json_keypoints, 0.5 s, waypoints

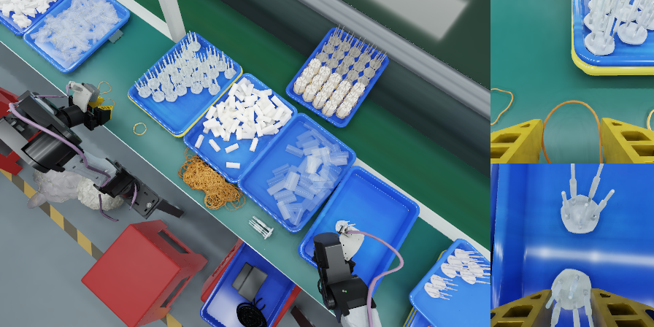R 239 -191 87, 49 4 -87, 11 -99 1, 26. L 152 629 72, 82 -2 -58, -2 -100 1, 41. Camera 92 3 947, 21 16 -96, 62 -78 0
{"right": {"points": [180.9, -195.9, 191.6, 236.7, -168.0, 86.6, 241.6, -213.6, 87.1]}, "left": {"points": [54.4, 631.7, 141.2, 151.7, 598.8, 72.1, 152.9, 659.5, 71.5]}}

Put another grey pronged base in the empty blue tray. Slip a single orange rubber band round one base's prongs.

{"right": {"points": [173.8, -197.8, 214.4, 227.1, -152.3, 108.6, 235.1, -234.4, 109.6]}, "left": {"points": [68.8, 573.4, 154.6, 160.9, 529.5, 85.3, 169.7, 585.9, 84.7]}}
